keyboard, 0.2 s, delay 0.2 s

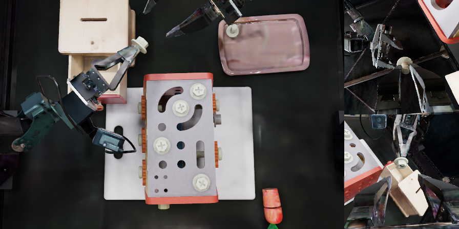R -23 444 208, -76 41 -51, -66 -51 56, 47. L -72 459 158, 78 9 62, -22 96 15, 11. Camera 698, -1 99 12, 100 1 0

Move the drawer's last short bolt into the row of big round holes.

L> x11
